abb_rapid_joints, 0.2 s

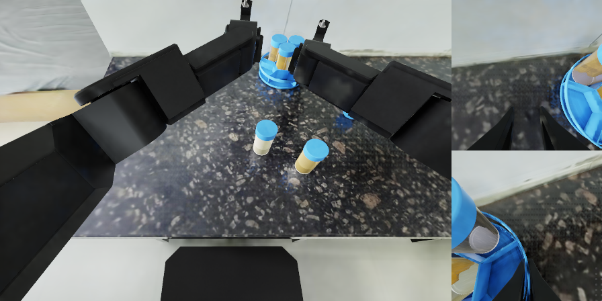R joints -57 19 67 -62 -64 -61 39, 758 -232 35, 61 -29 -73, -39 -92 3, 5. L joints 60 2 -65 53 50 41 -49, 770 -25 77, 66 -7 -74, -12 -99 -1, 29. Torso joints 60. Base. Camera 219 25 458, 50 0 -87, 0 -100 0
T_ROB_R: MoveAbsJ [-56.5,19.4,66.7,-62.3,-63.9,-61.1,38.9], vmax, fine, tool0;
T_ROB_R: g_MoveTo 5.0;
T_ROB_L: MoveAbsJ [60.0,1.9,-65.1,53.0,50.1,41.1,-48.9], vmax, fine, tool0;
T_ROB_L: g_MoveTo 29.3;
Set_torso [60.0];
Set_base [0.0,0.0,0.0];

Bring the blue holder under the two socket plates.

T_ROB_R: MoveAbsJ [-56.0,16.7,66.5,-62.3,-60.3,-62.3,40.7], vmax, fine, tool0;
T_ROB_R: g_MoveTo 0.0;
T_ROB_L: MoveAbsJ [60.0,1.9,-65.1,52.9,50.1,41.1,-48.8], vmax, fine, tool0;
T_ROB_L: g_MoveTo 29.7;
